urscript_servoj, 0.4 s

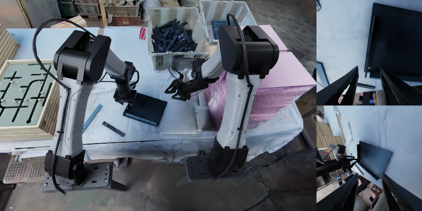R joints 0 127 56 -4 -43 20, 365 -119 128, 19 68 -71, -17 -69 -71, 53. L joints -19 142 79 -28 0 -5, 367 105 52, -2 1 -100, -24 -97 0, 49. Camera -72 -4 768, 50 -7 -86, -7 -100 4
servoj([-0.0083, 2.2223, 0.9714, -0.0625, -0.7552, 0.3423]) # right
rq_move(117) # right
servoj([-0.3234, 2.4832, 1.3827, -0.4959, -0.0018, -0.0811]) # left
rq_move(127) # left

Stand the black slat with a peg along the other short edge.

servoj([0.1659, 2.3180, 1.1384, -0.0699, -0.7321, 0.4453]) # right
rq_move(139) # right
servoj([-0.3244, 2.3720, 1.2096, -0.4202, 0.0059, -0.3553]) # left
rq_move(125) # left
